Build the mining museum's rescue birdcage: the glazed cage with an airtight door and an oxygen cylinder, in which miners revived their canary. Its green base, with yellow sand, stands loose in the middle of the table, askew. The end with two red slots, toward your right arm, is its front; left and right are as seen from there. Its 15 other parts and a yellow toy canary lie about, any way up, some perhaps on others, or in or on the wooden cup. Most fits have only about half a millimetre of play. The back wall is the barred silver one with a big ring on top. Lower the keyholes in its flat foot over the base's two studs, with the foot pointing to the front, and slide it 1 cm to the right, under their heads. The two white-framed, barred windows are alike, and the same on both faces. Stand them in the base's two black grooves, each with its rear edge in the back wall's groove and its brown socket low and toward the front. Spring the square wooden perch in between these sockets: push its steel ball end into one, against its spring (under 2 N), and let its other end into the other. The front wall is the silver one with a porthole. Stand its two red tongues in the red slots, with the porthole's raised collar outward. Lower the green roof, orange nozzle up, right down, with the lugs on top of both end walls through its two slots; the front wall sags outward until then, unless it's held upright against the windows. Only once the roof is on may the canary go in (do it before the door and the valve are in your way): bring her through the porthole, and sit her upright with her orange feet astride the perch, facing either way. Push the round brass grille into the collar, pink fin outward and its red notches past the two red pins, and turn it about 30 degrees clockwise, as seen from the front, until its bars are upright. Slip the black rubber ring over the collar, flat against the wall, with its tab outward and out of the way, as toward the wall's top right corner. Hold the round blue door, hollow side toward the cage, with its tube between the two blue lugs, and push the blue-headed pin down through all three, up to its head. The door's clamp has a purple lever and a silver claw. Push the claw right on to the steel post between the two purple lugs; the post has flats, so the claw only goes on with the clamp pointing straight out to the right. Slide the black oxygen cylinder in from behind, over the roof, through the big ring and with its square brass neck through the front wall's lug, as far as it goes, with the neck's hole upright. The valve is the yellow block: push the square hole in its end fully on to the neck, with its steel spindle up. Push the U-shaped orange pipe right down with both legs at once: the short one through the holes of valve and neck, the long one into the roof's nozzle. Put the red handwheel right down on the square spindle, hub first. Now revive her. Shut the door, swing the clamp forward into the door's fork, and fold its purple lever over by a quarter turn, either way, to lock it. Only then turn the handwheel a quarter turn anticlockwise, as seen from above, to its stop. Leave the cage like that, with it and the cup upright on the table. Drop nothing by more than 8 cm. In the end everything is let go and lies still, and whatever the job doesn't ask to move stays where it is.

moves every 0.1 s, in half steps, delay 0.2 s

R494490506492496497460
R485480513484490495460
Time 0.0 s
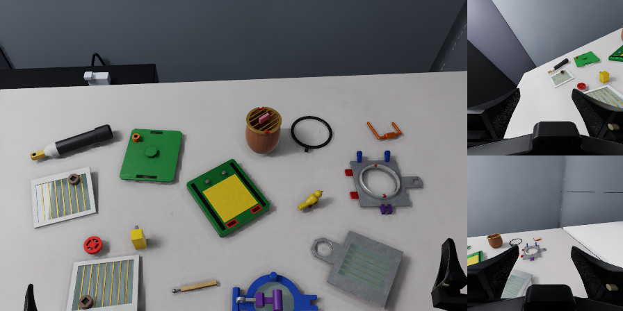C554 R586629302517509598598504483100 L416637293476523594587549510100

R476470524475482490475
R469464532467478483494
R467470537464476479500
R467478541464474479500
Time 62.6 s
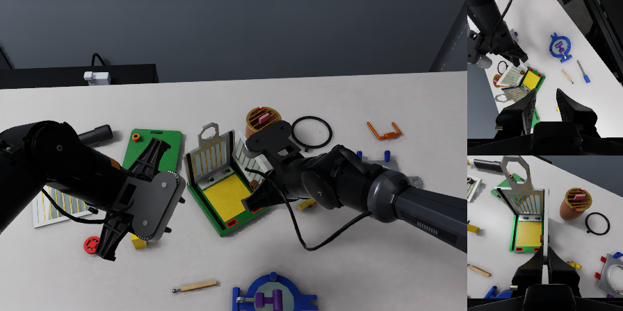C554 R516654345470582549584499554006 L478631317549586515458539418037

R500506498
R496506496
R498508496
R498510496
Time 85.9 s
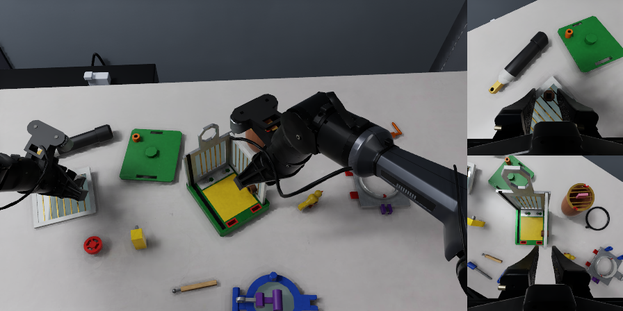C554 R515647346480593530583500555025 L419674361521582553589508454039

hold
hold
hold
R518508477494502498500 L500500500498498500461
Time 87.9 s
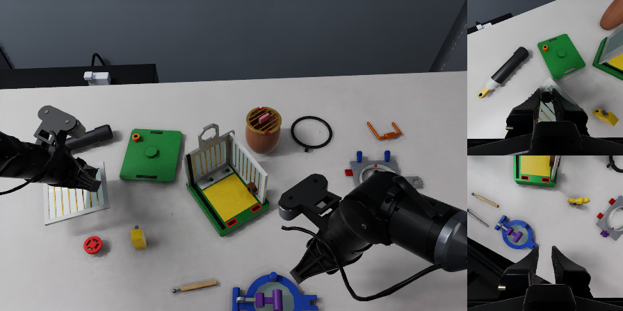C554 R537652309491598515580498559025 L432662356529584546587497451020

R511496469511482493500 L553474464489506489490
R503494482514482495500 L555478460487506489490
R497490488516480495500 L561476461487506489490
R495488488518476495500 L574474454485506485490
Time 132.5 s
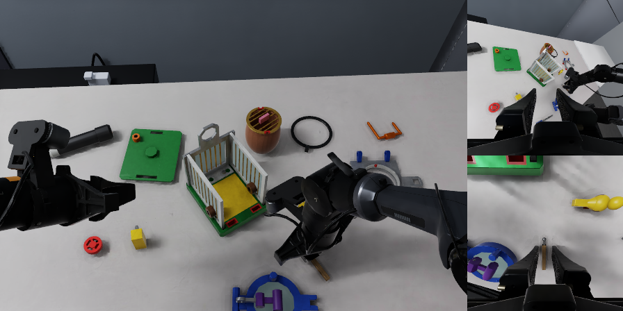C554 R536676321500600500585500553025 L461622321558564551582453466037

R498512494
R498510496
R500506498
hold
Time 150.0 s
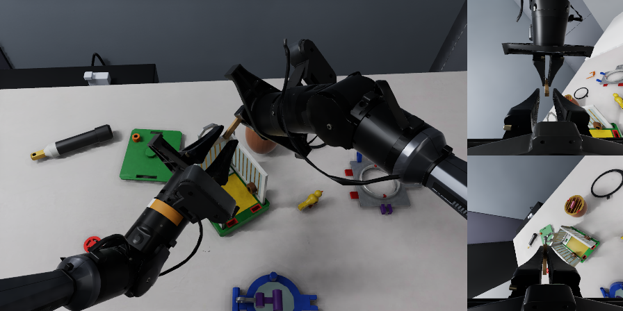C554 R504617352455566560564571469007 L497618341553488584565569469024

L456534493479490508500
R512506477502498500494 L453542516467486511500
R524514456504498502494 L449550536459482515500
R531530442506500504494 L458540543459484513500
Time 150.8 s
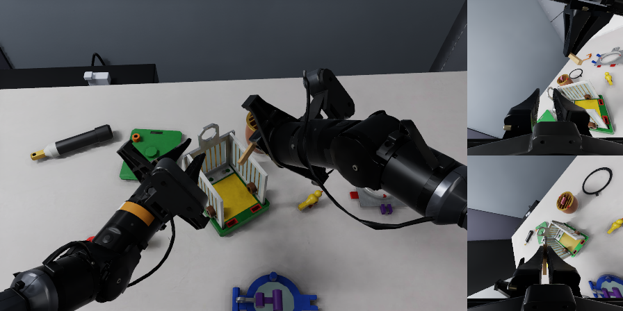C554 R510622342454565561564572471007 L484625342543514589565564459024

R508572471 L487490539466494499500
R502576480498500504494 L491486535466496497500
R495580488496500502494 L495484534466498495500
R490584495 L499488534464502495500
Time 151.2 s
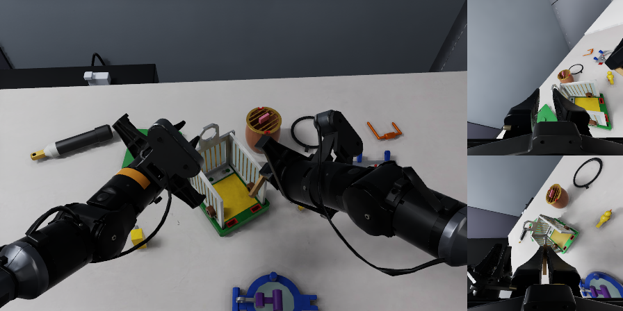C554 R514633336453564561564572472007 L482622349540528587567556451024

R486594503494502498494 L503500532462504497500
R483596511494502498494 L506508529462506497500
R479594514494500498494 L508512525462508497500
R476588518494502500494 L510520525458512497500
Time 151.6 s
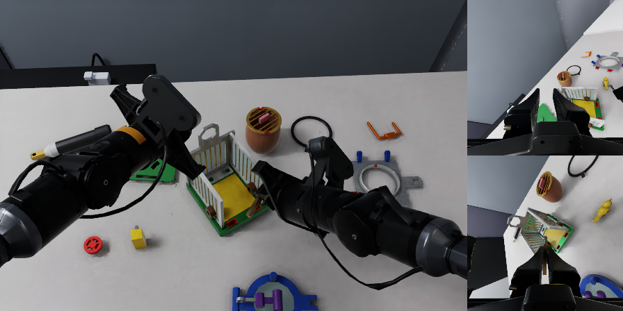C554 R512646334454565560564571472007 L483617355541541581569545443024

R474586518492500499494 L512530525454514498500
R483558513 L512548521450516500500
R487530509 L513562515450518500500
R492510505 L509570509454516500500
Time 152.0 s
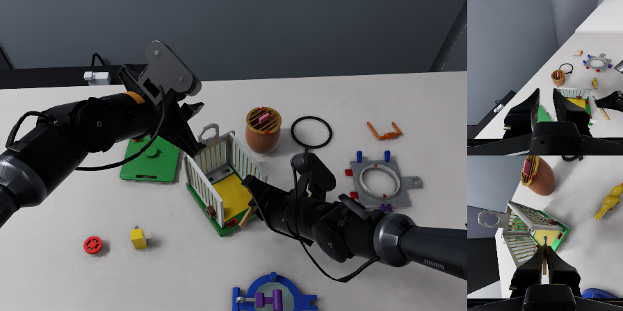C554 R510659337455569557566569469007 L484617360547555569566531431024

R494506504 L506568502460514501500
R496508504 L504560500468512501500
R496508504 L502548498474510502500
R496506502 L500540498480508500500
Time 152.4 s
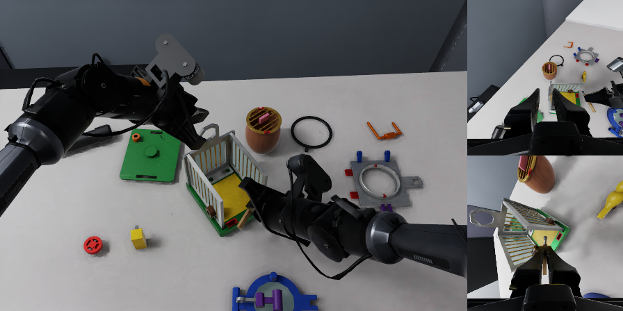C554 R509661337455569557566569469007 L486625362552569551560513421024

R498504502 L498534496482506501500
L496532496484506501500
L496530496486504501500
L496530498486504501500
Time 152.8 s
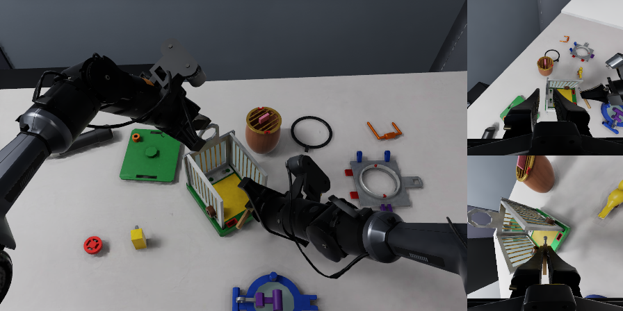C554 R509662338455569557565569469007 L487630362553573543558506419024

L498528498486504501500
L496524498490504501500
L496518496492502501500
L496514496494502502500
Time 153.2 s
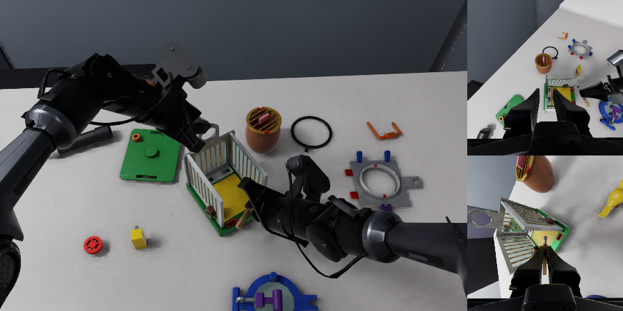C554 R509662338455569557565569468007 L487633362554575539556502417024

L496512496494502502500
L496512496494502502500
L496514496494502502500
L496512498
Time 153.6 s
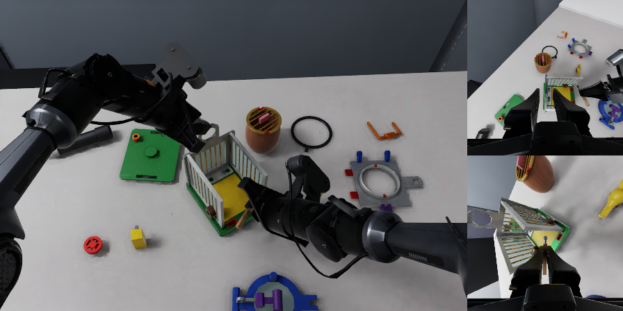C554 R509662338455569557565569469007 L487633362554575537556501417024

L496508500
hold
hold
hold
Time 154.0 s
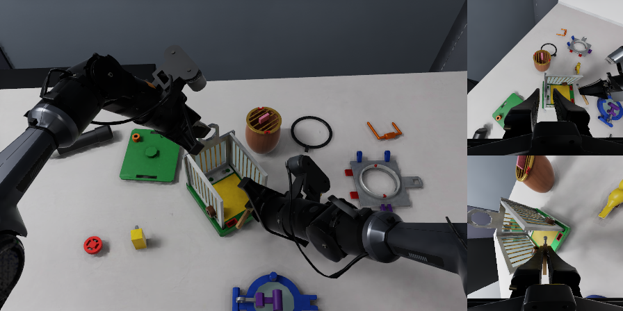C554 R509662338455569557565569469007 L486635362554577535555499417024

hold
L510510505
L515518509
L521522510
L523520512
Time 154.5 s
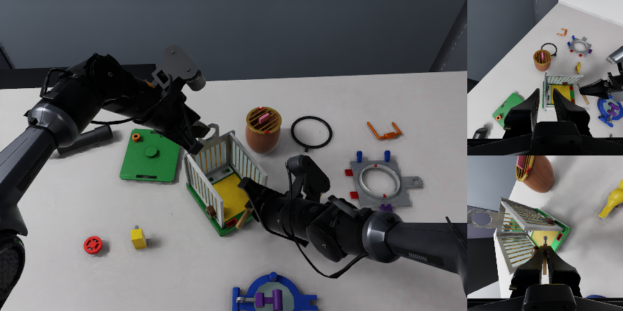C554 R509662338455569557565569469007 L486636362554577535555499417024

L519512512
L517508513504500498500
L515506513
L515508511
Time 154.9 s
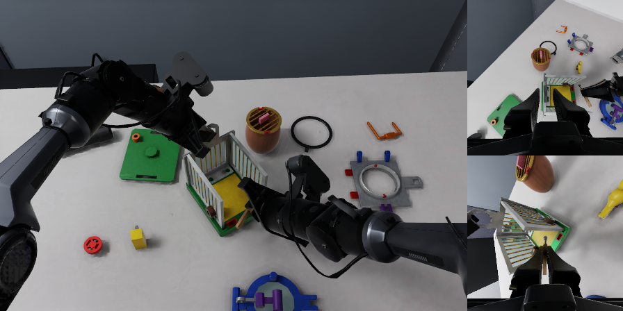C554 R509662338455569557565569469007 L489640363554578533555498416024

L517510511
L515506509
L511500507
L509496507
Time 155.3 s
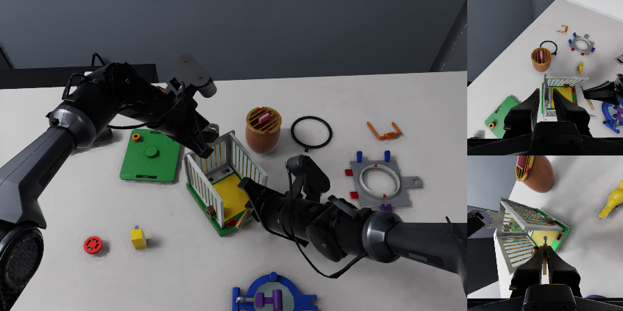C554 R509662338455569557565569469007 L490641364554577533555498416024

L507494507506498498500
L508496505
L508496505
L504498500
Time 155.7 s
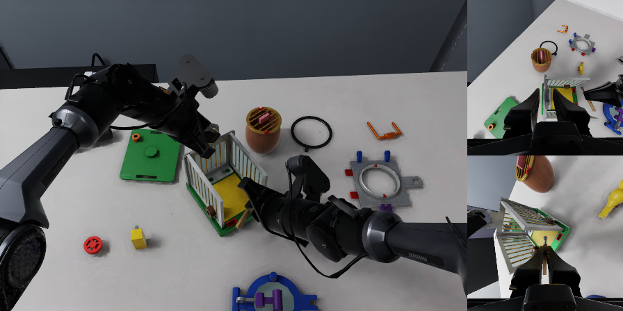C554 R509662338455569557565569469007 L490642365554577534555499416024

hold
hold
hold
L500496498
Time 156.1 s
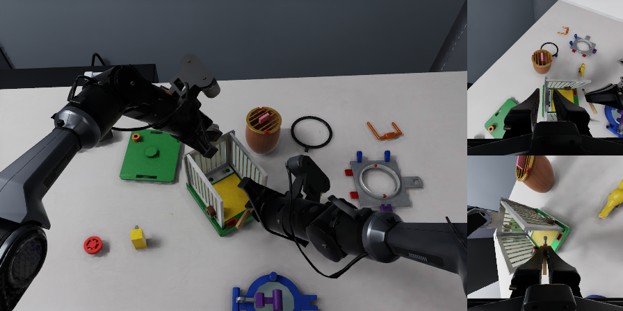C554 R509662338455569557565569469007 L491642365554577535555499417024

L500496500
L500496500
hold
L500498500500500498476
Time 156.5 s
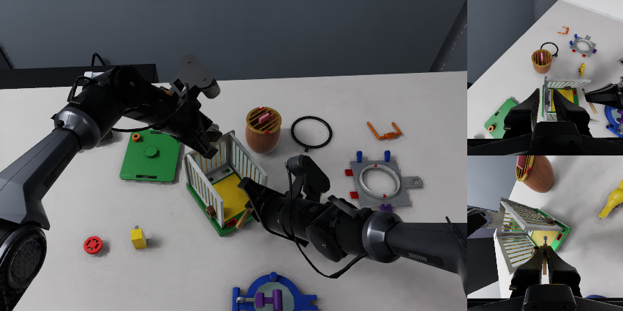C554 R509662338455569557565569469007 L491642365554576535555499417024

L500498500500500498476
L500500500500500500490
L500500500498500500495
L500500500498500500495
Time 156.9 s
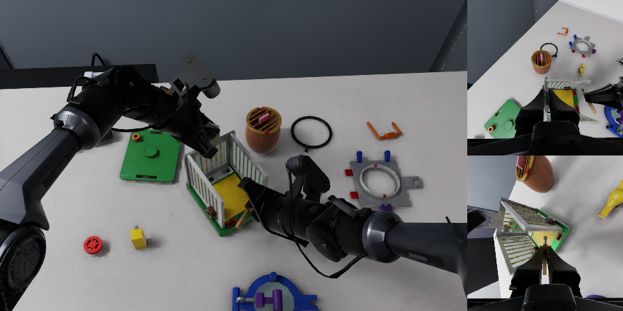C554 R509662338455569557565569469007 L491642365554576535555500416006

L500500500500500500495
L498504500
L498506500498502502495
L498510500
L498514498
L496518498496502502495
L496520498
L496520498
L496520498
L496518498
L498518498
L498518498
L498516498
L498516498
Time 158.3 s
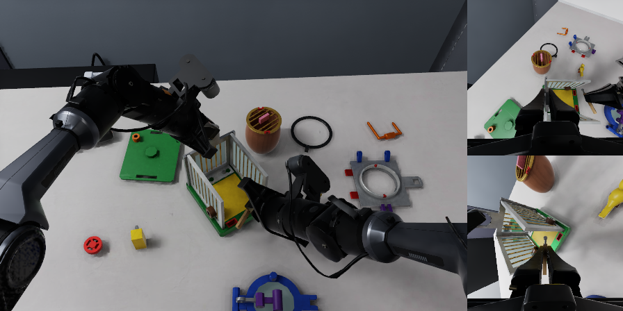C554 R509662338455569557565569469007 L491642365555576535555499416006

L498516498
R495502508 L498516498
R489506513 L498514496
R482512525 L498514496
R480516530498498500494 L498514496
R478516528 L498514496
R482516525 L498514498
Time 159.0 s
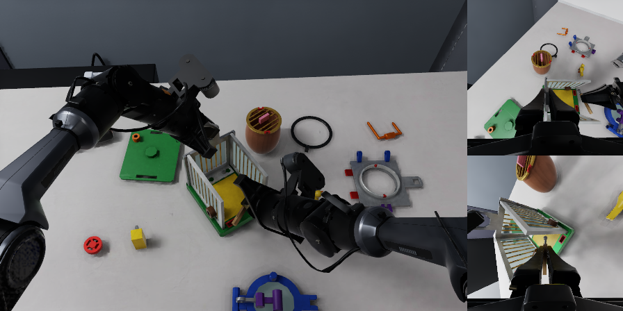C554 R506663340455569557565569469007 L491642365555576535555499416006

R493514515 L498514496
R497516508 L498514496
R500518504 L498514498
R500520502 L498514498
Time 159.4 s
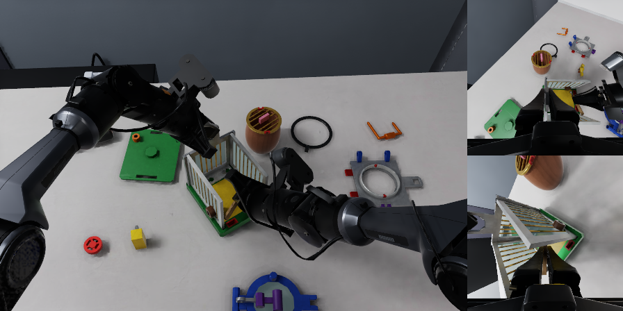C554 R503666344454569556565569469007 L491642365555576535555499416006

R500516502 L498514498
R500512502 L498514496
R500512502 L498514496
R500512502500504500494 L498514496
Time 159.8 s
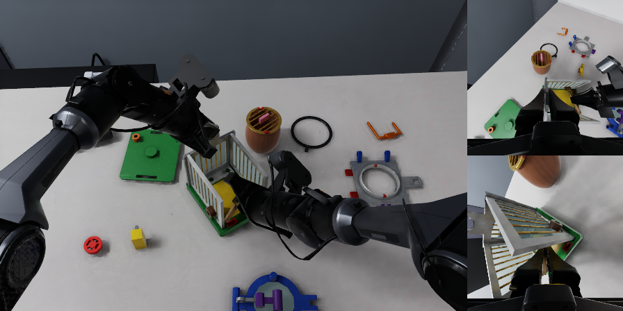C554 R503669344454569556566568469007 L491642365555576535555499416006

R502510502500512502494 L498514496
R502504504498516504494 L498514498
R504500504498518504494 L498514496
R504500504498516504494 L498514496
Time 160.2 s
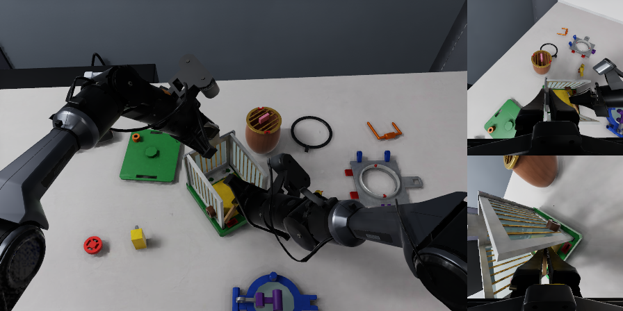C554 R503671345456569557564569466007 L491642365555576535555499416006

R502500502500510502494 L498514498
L498514498
L498514496
L498514496
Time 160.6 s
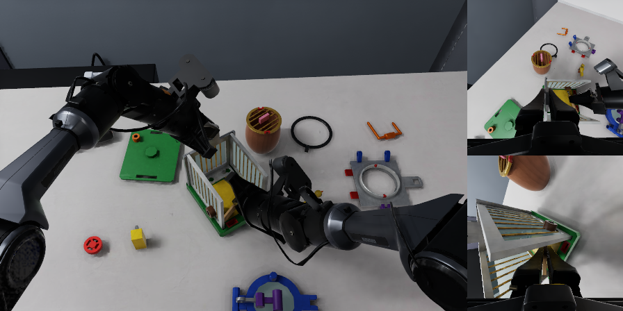C554 R503671345459569559560570461007 L491642365555576535555499416006

L498514496
L498514496
L498514496
L498514496
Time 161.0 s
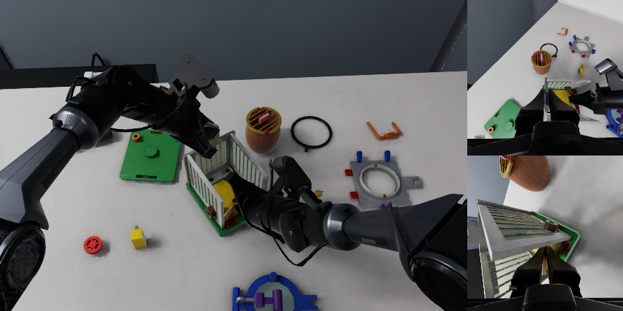C554 R503671345459569560560570461007 L491642365555576535555499416006

R502500502500502500494 L498514498
R502500502498504500494 L498514496
R504500502498506500494 L498514496
R504500504498506500494 L498514496
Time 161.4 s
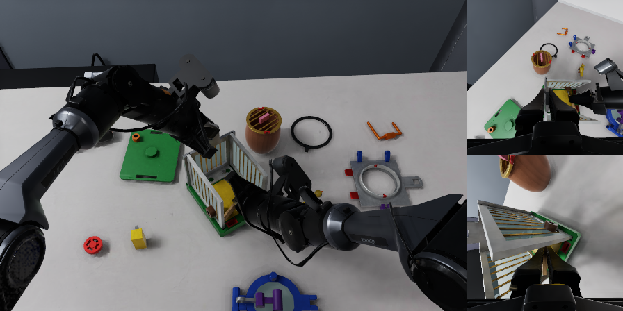C554 R503670345459569560560570461007 L491642365555576535555499416006

R504500502 L498514496
R504500502 L498514496
R504500502 L498514496
R504500504 L498514496
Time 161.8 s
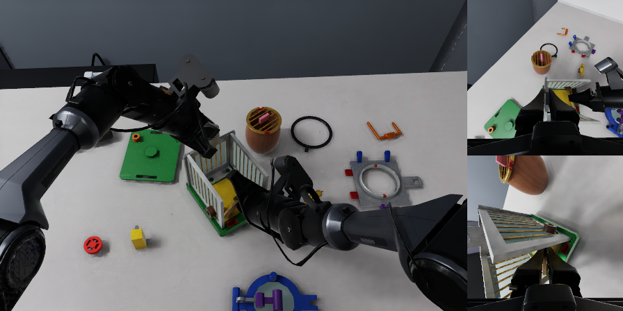C554 R504670346461569561558570459007 L491642365555576535555499416006

R506500506 L498514496
R507500507498504502494 L498514496
R511500511498506502494 L498514496
R515500513498510502494 L498514496
R515498515498516504494 L498514496
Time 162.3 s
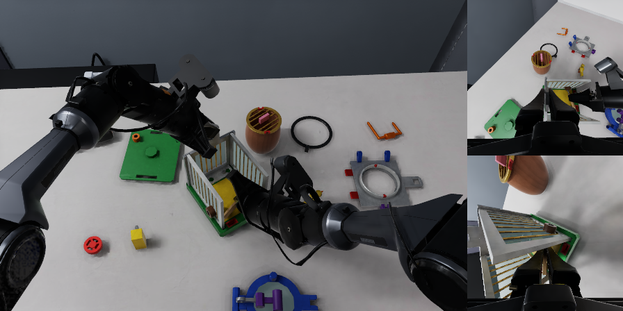C554 R504670346461569561559570459007 L491642365555576535555499416006

R511498515496522506494 L498514496
R507498515495530508494 L498514496
R503498512495536508494 L498514496
R505496512495536508494 L498514496
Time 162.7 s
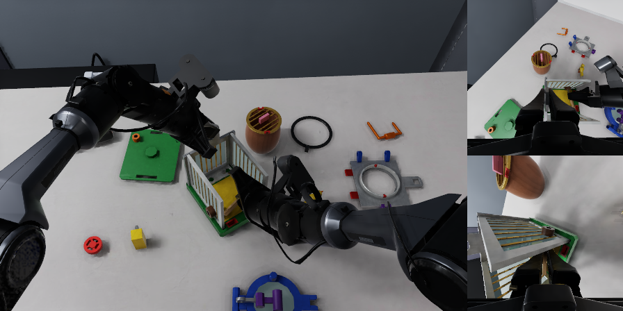C554 R504670347465569563554570453007 L491642365555576535555499416006

R505498510496532506494 L498514496
R505498508498520504494 L498514496
R506498506500510502494 L498514496
R507498507 L498514496
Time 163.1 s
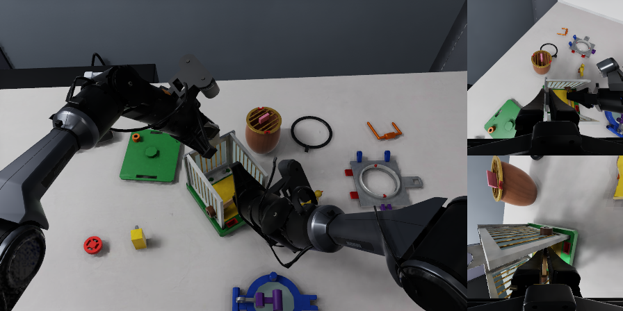C554 R504670348473570566542570442007 L491642365555576535555499416006

R507498507 L498514496
R507498507 L498514496
R507498507 L498514496
R507498507 L498514496
R507498507 L498514496
R506498506 L498514496
R506498504 L498514496
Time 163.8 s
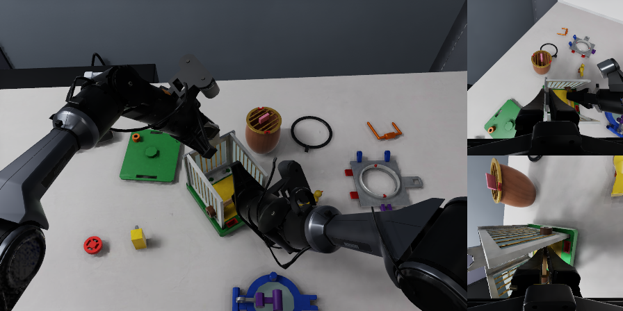C554 R504670348474570567540570441007 L491642365555576535554499416006

R504498504 L498514496
R504498502 L498514496
R502498502 L498514496
L498514496
L498514496
R498498500 L498514496
R496498498 L498514496
R492498495 L498514496
R491498491 L498514496
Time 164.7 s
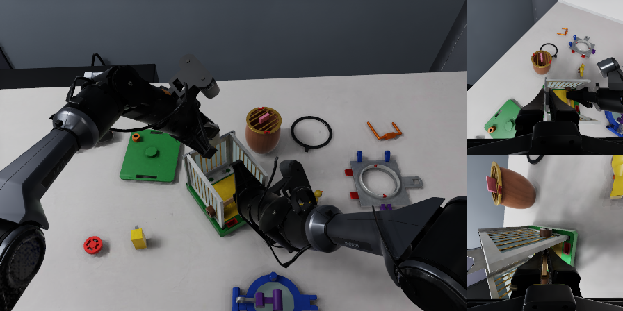C554 R504670349475570567539571441007 L491642365555576535554499416006

R489500491 L498514496
R489502493 L498514496
R488502495 L498514496
R488500495 L498514496
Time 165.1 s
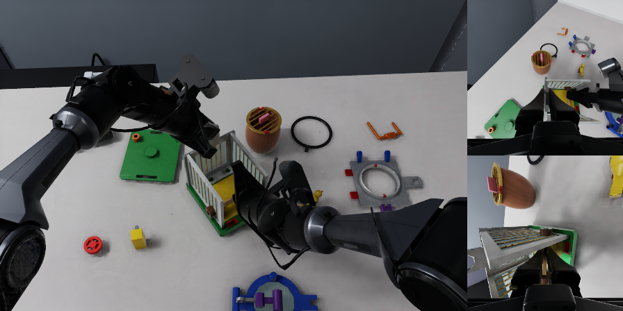C554 R504670348475570567539571441007 L491642365555576535554500416006

R489500493 L498514496
R489498493 L498514496
R489500491 L498514496
R489500491 L498514496
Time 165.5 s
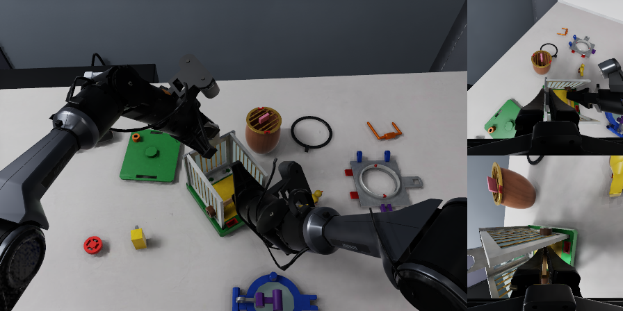C554 R504670348476570568539571441007 L491642365555576535554500416006

R487500491 L498514496
R487502493 L498514496
R487502493 L498514496
R485500493 L498514496
